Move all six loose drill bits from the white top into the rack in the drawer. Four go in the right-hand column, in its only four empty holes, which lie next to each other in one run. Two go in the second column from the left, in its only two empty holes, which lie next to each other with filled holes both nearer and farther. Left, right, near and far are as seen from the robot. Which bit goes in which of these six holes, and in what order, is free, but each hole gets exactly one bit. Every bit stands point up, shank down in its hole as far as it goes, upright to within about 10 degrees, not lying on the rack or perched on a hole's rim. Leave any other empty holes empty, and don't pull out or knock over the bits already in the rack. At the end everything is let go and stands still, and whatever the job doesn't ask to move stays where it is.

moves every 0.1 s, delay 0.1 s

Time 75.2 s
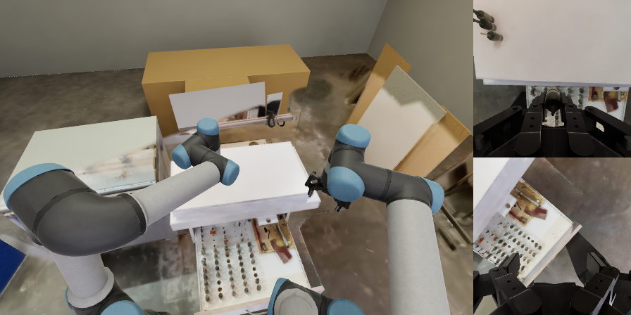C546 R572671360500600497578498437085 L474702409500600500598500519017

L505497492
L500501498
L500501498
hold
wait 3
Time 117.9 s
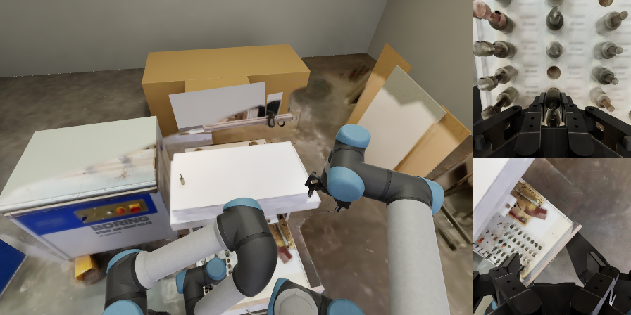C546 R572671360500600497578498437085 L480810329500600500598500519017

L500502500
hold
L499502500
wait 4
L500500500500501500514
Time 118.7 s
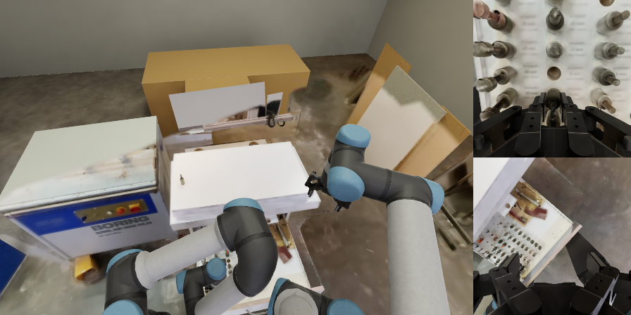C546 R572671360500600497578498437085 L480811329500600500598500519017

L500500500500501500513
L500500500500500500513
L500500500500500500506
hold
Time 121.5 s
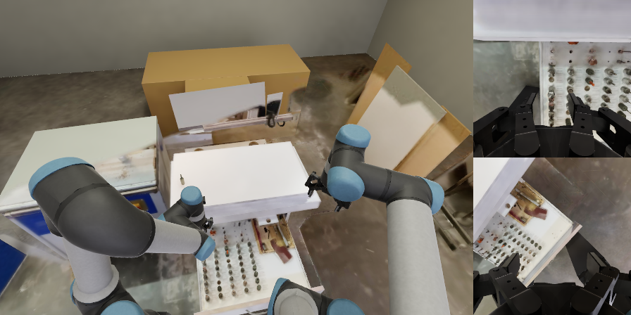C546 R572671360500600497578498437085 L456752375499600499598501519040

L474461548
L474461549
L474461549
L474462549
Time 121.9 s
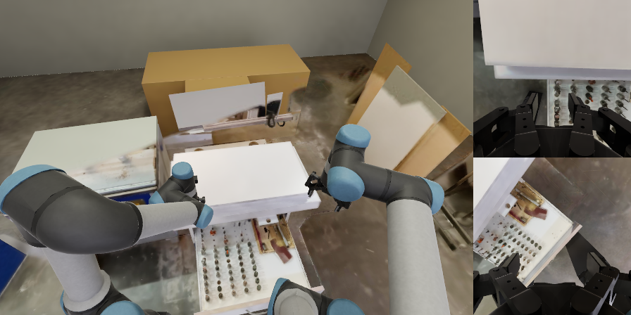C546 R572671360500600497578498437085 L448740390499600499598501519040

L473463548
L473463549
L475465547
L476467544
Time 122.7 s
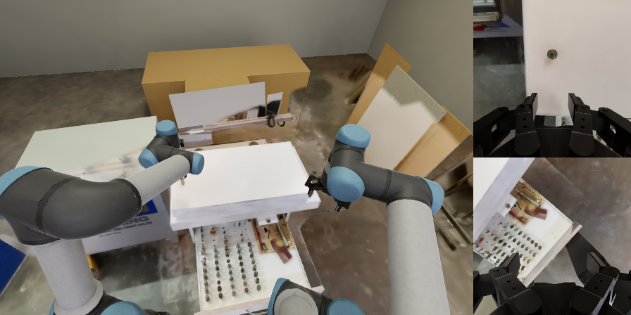C546 R572671360500600497578498437085 L431715423500600500598500519040

hold
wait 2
L498514509
L496545527
L493575541
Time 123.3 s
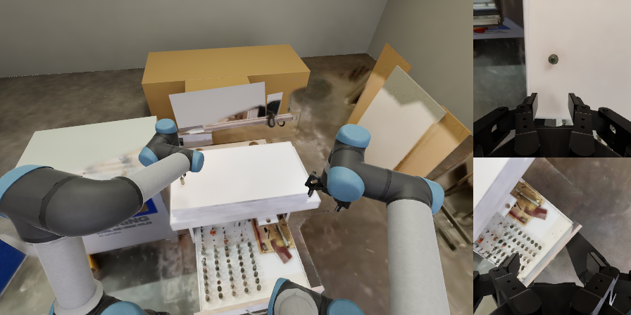C546 R572671360500600497578498437085 L431716424500600500598500519040

L492572536
L495540519
L498511506
hold
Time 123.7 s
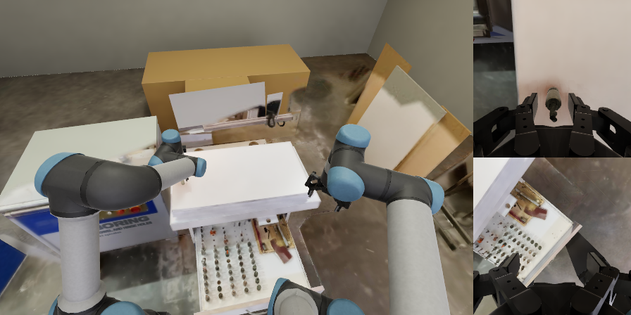C546 R572671360500600497578498437085 L429739436500600500598500519040

hold
hold
L500500500500500500460
L500500500500500500460
L500500500500500500461
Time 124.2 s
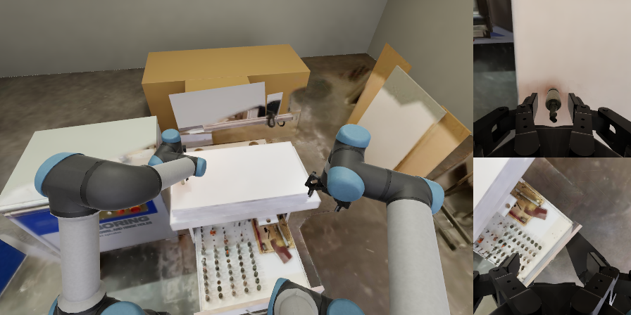C546 R572671360500600497578498437085 L429739436500600500598500519039

L500500500500500500476
L500500500500500500483
L500500500500500500483
L500500500500500500483
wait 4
L500492500
L500483500
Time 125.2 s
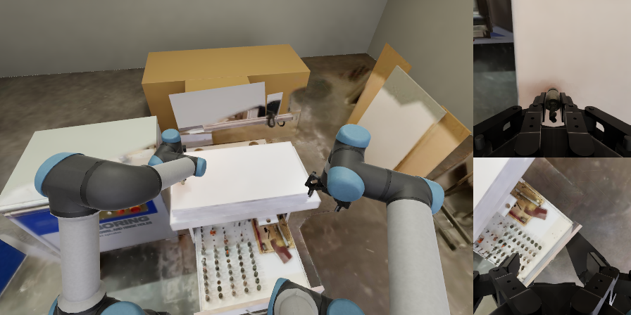C546 R572671360500600497578498437085 L429738436500600500598500519017

L503469495
L505460491
L512453479
L517452470
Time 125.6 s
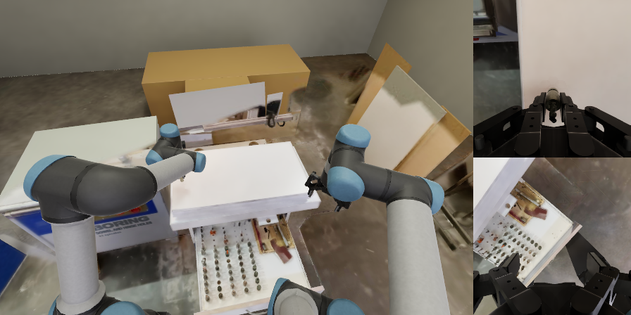C546 R572671360500600497578498437085 L429728434500600499598501519017

L522453461
L523455459
L524458456
L524459455
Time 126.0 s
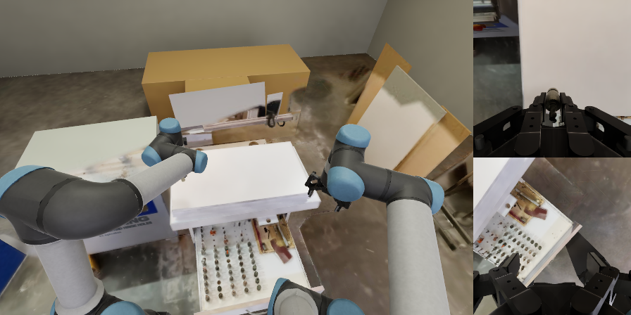C546 R572671360500600497578498437085 L436712421500600500598501519017

L525461454
L525462454
L524466456
L522468457
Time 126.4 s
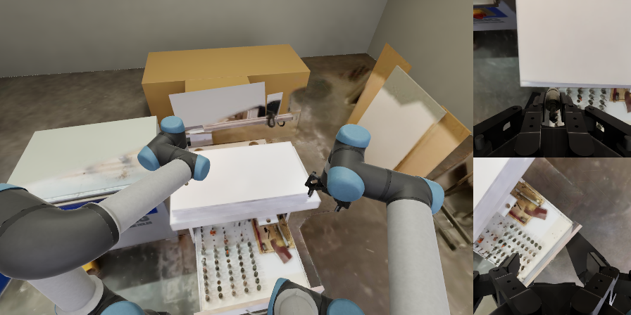C546 R572671360500600497578498437085 L445698405500600500598500519017

L518474465
L515479471
L509489484
L504496492
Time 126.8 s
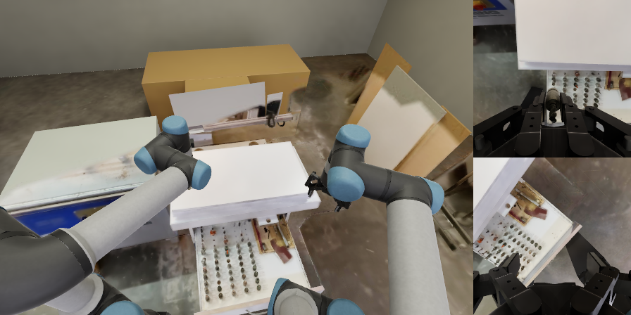C546 R572671360500600497578498437085 L450689394500600500598500519017

L501500497
L501500498
L501500498
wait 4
L502503500
L508512501
L516524503
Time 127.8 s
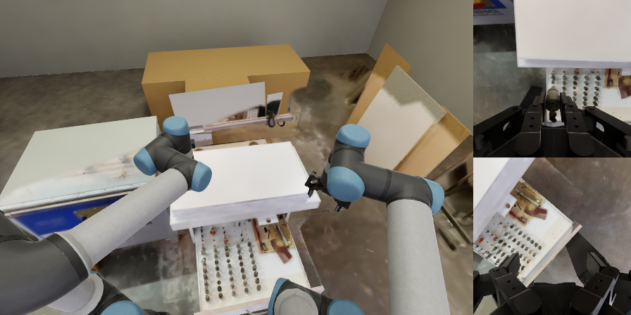C546 R572671360500600497578498437085 L451688392500600500598500519017

L525538503
L531550502
L537560499
L540569494
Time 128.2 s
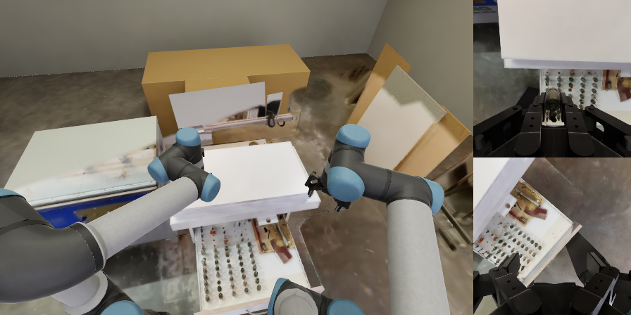C546 R572671360500600497578498437085 L461703393500600500598500519017

L542575488
L541580480
L538582473
L533583465
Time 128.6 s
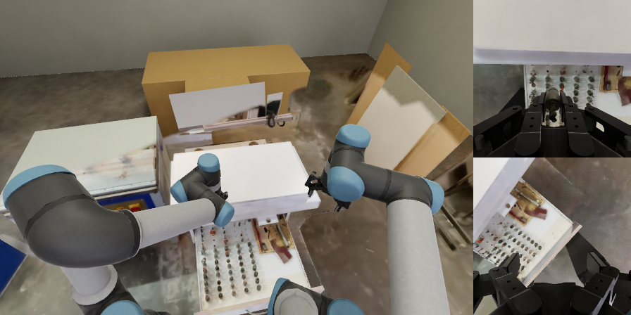C546 R572671360500600497578498437085 L474726389500600500598500519017

L528580459
L522576453
L514570450
L507564448
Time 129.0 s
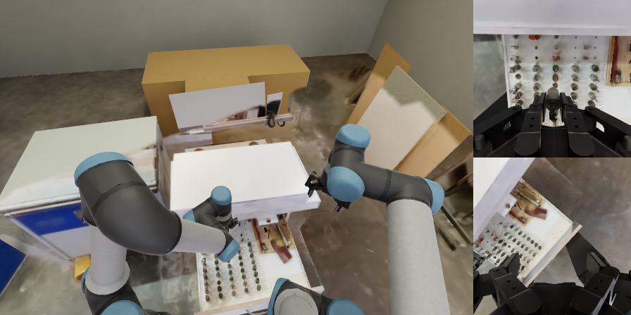C546 R572671360500600497578498437085 L485758372500600500598500519017

L500556448
L496547450
L491539453
L489531457
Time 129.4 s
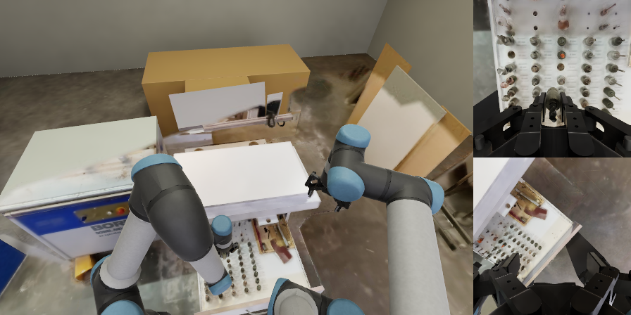C546 R572671360500600497578498437085 L485776356500600500598500519017

L487524462
L488518469
L489513476
L491509482
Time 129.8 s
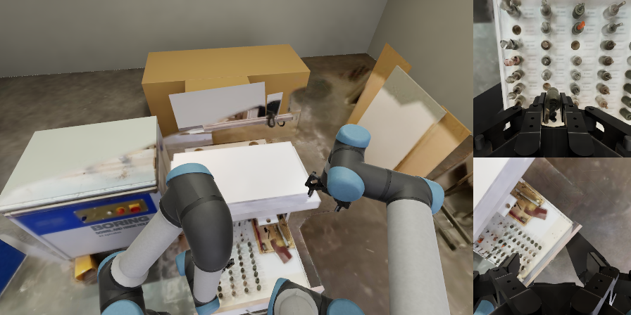C546 R572671360500600497578498437085 L480786341500600500598500519017

L494505489
L497503495
L499502498
L500501499
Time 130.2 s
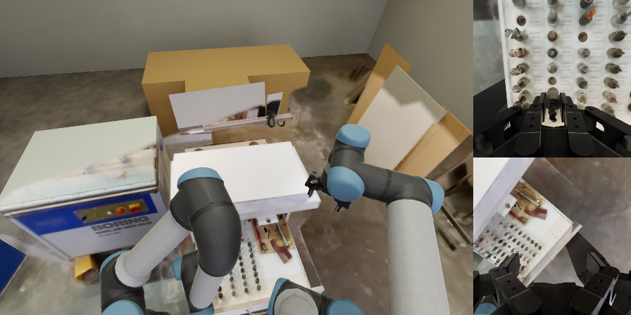C546 R572671360500600497578498437085 L479787337500600500598500519017

hold
hold
hold
hold
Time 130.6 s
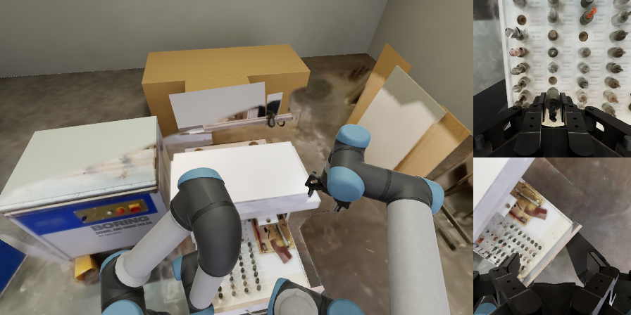C546 R572671360500600497578498437085 L478787337499600500598501519017

L501511501
L502534501
L501556500
L498553499
L498529499
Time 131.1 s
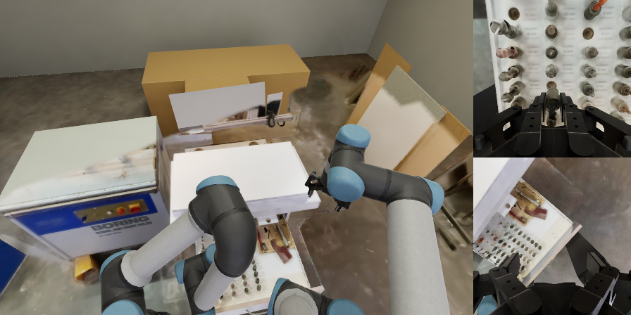C546 R572671360500600497578498437085 L479800337500600500598500519017

L499508500
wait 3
L501501500
L501502500
L501502500
